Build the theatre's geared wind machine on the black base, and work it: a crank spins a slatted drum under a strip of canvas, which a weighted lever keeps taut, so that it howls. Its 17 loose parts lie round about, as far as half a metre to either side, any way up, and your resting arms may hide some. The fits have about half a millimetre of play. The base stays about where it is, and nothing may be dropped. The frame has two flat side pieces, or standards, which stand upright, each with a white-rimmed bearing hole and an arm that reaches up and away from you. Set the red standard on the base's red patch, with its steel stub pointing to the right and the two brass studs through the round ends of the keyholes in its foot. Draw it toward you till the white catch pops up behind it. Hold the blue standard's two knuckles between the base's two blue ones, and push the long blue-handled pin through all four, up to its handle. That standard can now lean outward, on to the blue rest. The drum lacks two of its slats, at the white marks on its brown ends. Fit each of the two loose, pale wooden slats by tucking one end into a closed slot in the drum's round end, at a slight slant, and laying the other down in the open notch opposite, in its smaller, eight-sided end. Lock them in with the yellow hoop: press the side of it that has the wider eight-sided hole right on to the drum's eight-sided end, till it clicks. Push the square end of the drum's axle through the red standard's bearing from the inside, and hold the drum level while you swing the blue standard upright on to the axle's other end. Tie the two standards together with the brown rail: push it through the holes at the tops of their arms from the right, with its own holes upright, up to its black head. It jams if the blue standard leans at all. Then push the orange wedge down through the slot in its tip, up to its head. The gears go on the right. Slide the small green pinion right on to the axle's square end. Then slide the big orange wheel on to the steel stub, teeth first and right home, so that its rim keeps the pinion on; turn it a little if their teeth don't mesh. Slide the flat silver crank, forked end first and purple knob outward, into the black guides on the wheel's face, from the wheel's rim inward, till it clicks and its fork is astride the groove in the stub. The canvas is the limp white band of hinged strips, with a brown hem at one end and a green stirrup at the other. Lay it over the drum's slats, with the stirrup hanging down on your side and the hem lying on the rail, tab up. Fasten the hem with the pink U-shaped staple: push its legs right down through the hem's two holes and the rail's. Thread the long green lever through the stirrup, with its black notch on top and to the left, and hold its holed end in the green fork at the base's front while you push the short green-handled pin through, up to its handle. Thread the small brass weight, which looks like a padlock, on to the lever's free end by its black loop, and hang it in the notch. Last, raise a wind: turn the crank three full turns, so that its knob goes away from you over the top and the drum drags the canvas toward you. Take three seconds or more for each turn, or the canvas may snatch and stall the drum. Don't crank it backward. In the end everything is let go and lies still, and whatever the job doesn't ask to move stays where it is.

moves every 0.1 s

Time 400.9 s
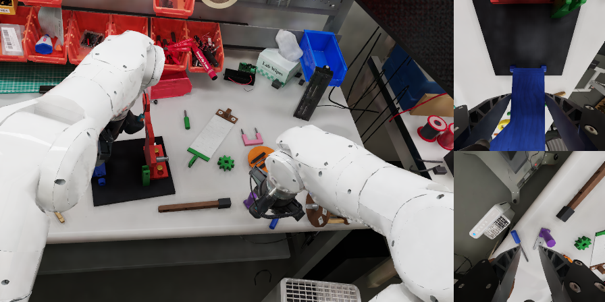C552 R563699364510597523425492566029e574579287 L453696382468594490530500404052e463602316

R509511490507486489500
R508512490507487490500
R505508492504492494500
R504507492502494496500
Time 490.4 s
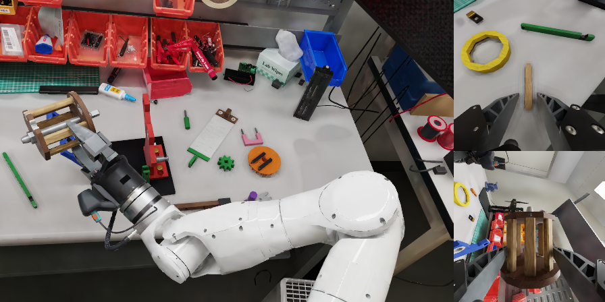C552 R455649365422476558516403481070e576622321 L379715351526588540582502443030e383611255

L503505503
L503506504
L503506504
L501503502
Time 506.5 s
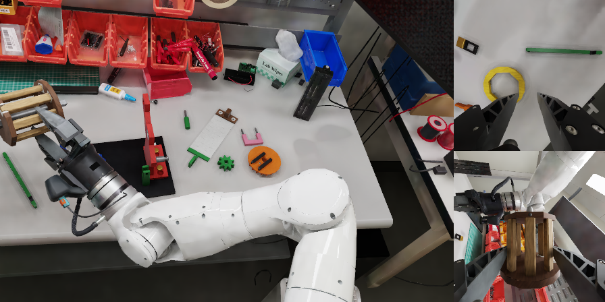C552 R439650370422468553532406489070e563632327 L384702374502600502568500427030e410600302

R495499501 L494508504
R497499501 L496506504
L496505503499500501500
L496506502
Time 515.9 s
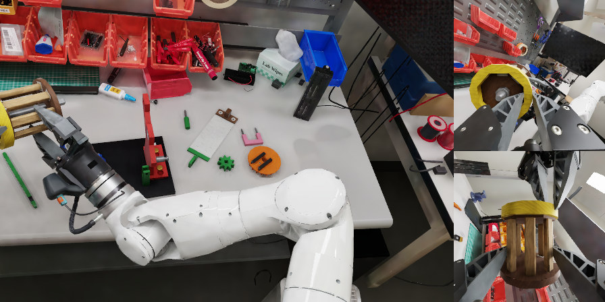C552 R438650371422468554532406490070e562633327 L431642355572518567567454441014e392603231

R499499498 L504500501
R499499498 L504500500
L503500500
L503500499
L503500499
L502500499
L502500499
L502500499
L502500499
L502500499
L502500499499500499514
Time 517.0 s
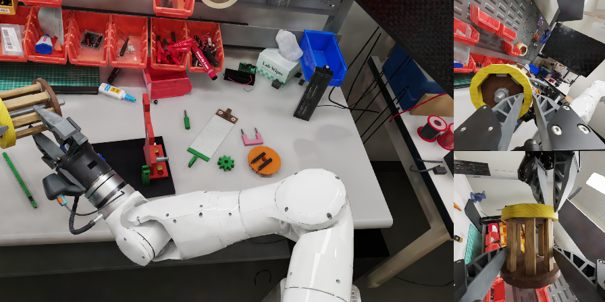C552 R438650371422467553532406490070e562633327 L432642355572518567566454441014e392604231

L502500499499500499510
L502500499500501500507
hold
hold
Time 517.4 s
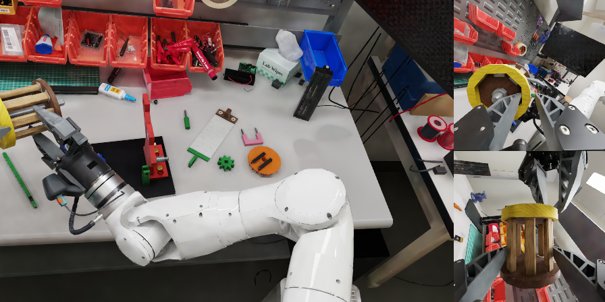C552 R438650371422468554532406490070e562633327 L433642355573518566566454441023e392604231

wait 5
L497500498
L493499496
L487499497
R502501502 L483498499501499502500
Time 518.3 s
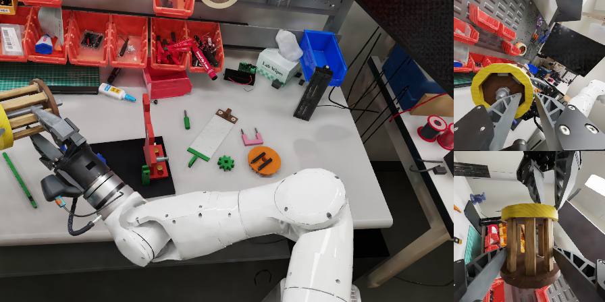C552 R437649370422467553533406490070e562633327 L430641354573518566565454440023e391604231

R502502504 L477498504503499503490
R502502503 L472498509504500503490
R502502503 L474499515504501503489
R502502503 L480499517504501503494
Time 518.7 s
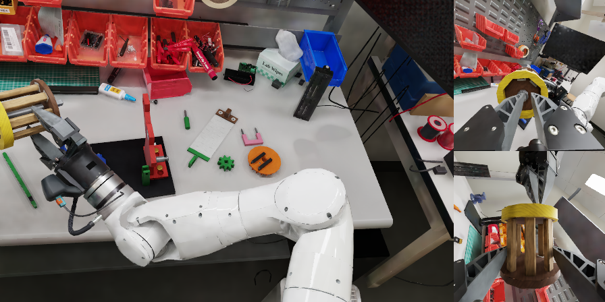C552 R437649370422467553533406490070e562633327 L421641358573518566567460438008e389606235

R501501502 L485498515503501503500
L489499513502501502494
L492499511502501502495
L494499509
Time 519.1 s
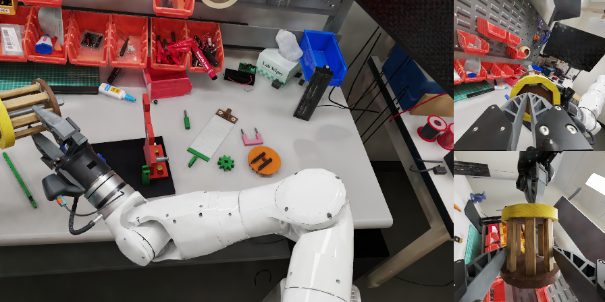C552 R438649370422467553533406490070e562633327 L417641363573519566567463435000e385610240

L494498508502500501500
L495499507
L497500507
L498500507501500501500
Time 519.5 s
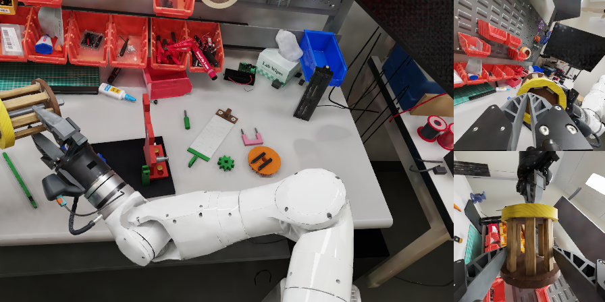C552 R438649370422467553533406490070e562633327 L416641366573518566567465435000e384612242

L499500507
L499499504
L499499501
hold
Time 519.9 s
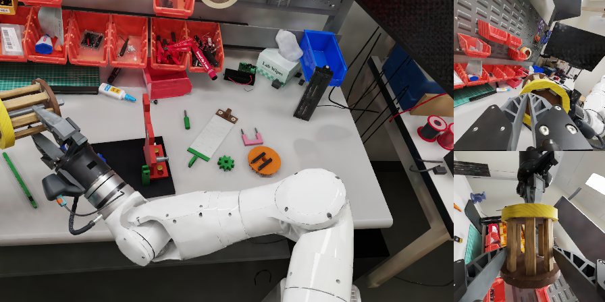C552 R438649370422467553533406490070e562633327 L416641367573518566567466435000e383613243

hold
L500500502
L502500504501501501500
L503501505
L503500504
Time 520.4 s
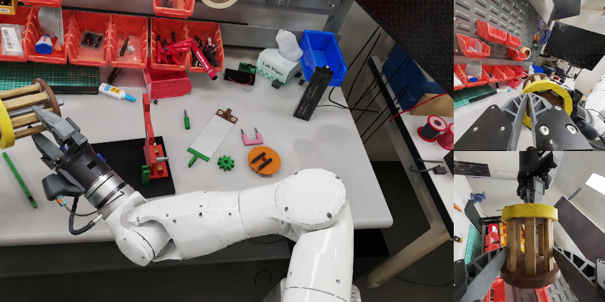C552 R438649370422467553533406490070e562633327 L416642368573518565567467434000e383614244

L502500502
L502500502
L503501502
L503501501
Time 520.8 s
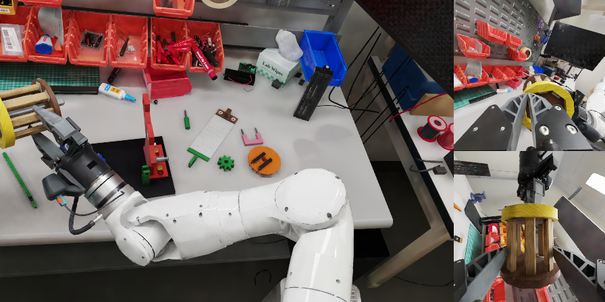C552 R438649371422467553532406490070e562633327 L417642369573518566567467434000e382615244

L503501501
L504501501
L504501501
L504501501
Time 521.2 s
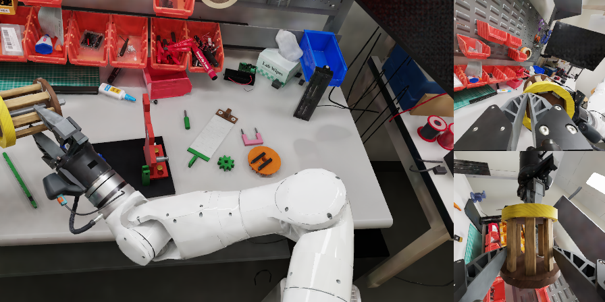C552 R438649371422468554532406490070e562633327 L417642370573518566568467434000e382615245

L505501501
L505501501
R499500498 L506501501
R499500498 L506501500
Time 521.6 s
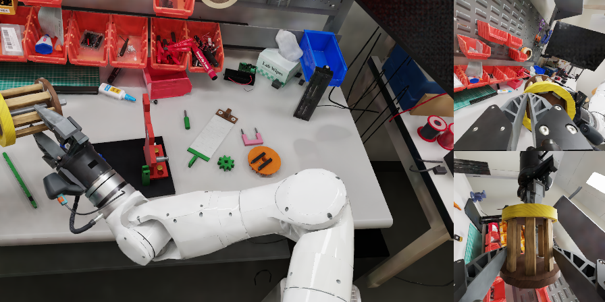C552 R438650371422468554532406490070e562633327 L417642371573519566568467435000e382615245

R499500498 L506501500
R499500498 L506502500
R498500497 L506502499
R498499497 L506501498
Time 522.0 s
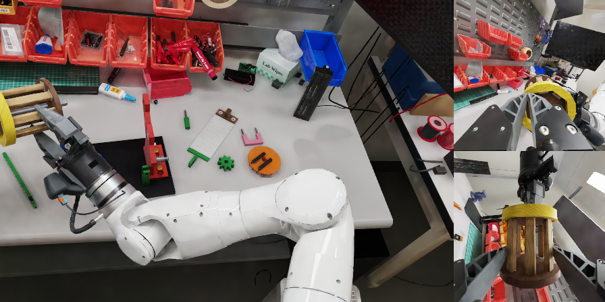C552 R438650371422468554532406490070e563633327 L417642371572519566568467435000e382615245

R498499497 L506501498
R498499497 L506501498
R498499497 L506501498
R498499497 L506501498
R498499497 L506501498
R498499497 L506500498
R506501496499498499490 L501499495
R513504495498498497490 L497498491
R523509496497498493490 L489497489
R532511500496498492490 L483495488
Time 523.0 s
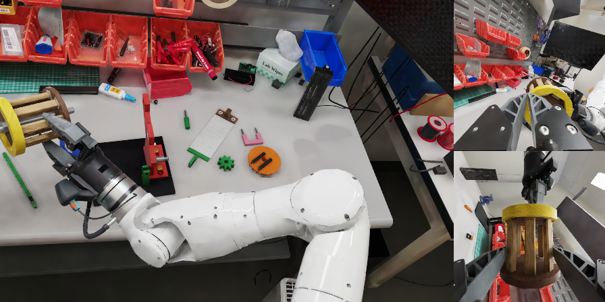C552 R444653369418475552527404495070e570628325 L416641367574518565567467433000e383614244

R537510501495498491490 L485496490
R538510501494498490490 L489497492
R533507501496498491490 L492498494
R534506502496498491490 L497502501500501502514
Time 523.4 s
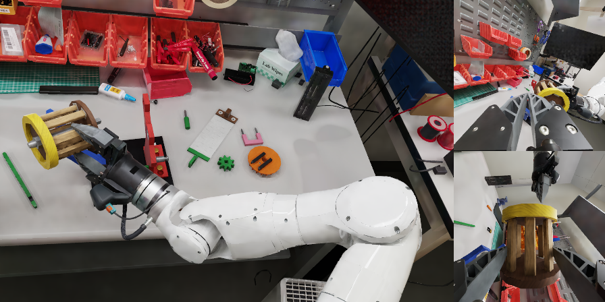C552 R456658368413491549513401504070e583619317 L412641365574519565567467434002e383613243

R536509501495498490490 L502507506500503503507
R534506502496499491490 L505507507501503502500
R534506502496498491490 L506509508501504504500
R536508500495498490490 L507512511501506507506
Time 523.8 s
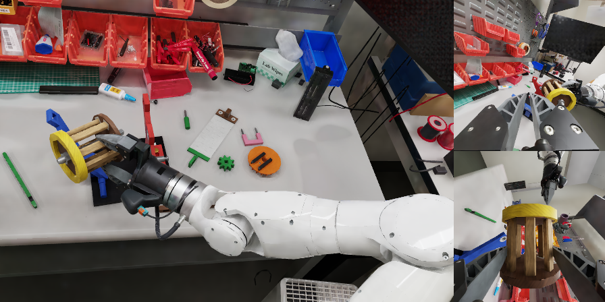C552 R469663366411507544498401513070e594612306 L413645368576524561565472430006e381617247

R534506503495499491490 L507511511500506505507
R533505502495498491490 L508511512501507506518
R536508501495498491490 L509515514501509509514
R533505504497500492490 L509511514501508507508
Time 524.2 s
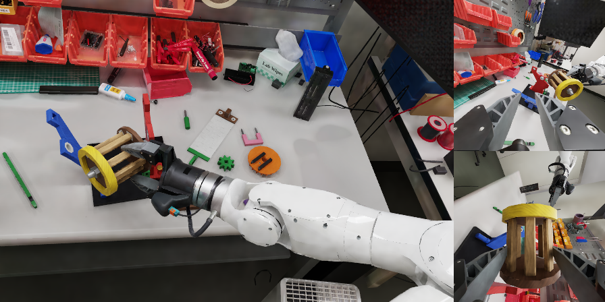C552 R481668365411523539484404521070e602609295 L417653372578535551560478423024e379631258

R532505504497500493490 L509509517503509507515
R532507502496498492490e516504477 L512512520504512510514
R530506504497499494490e514506481 L518517525503514512516e516526561
R525502504498501497490 L519520524501514512509
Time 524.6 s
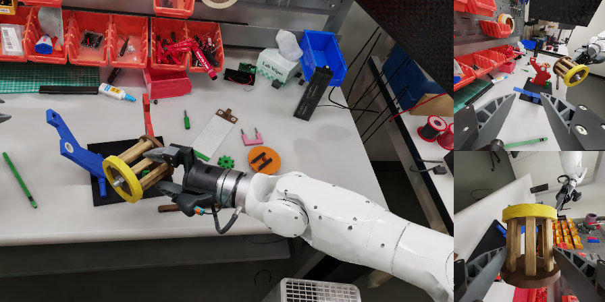C552 R492671364413534535473407525070e607609287 L421661380580546540549489414043e382650277

R514501503 L514522520500513512508
R506499503 L512521518500511511500
R502499502 L507518512499508509500
R502499502 L506516509499506507500
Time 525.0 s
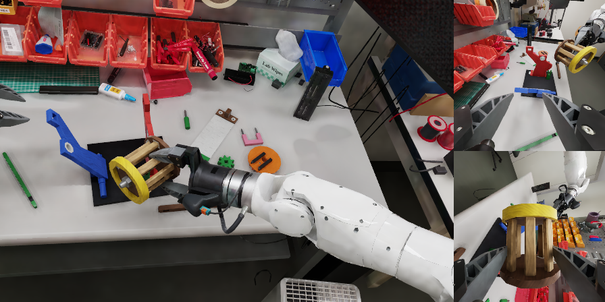C552 R494672364413535535473407525070e608610286 L425668386577556529538496407049e386642289

R501499502 L504514508499505506500
R502499502 L505511507499504505500
L503509506500503504500
L502506504500503502500
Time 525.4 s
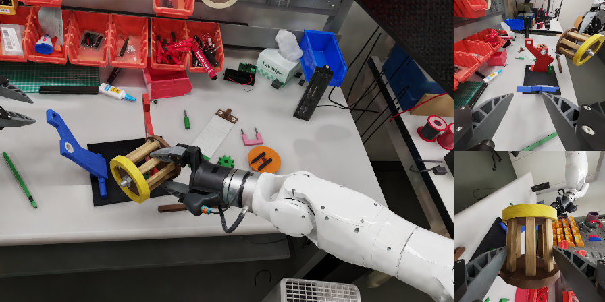C552 R495671365413535535473407526070e608610285 L427671389575561525533498405049e389638294

L503505503500502502500
L502506503500502503500
L503506504500502502500
L503505504500502502500
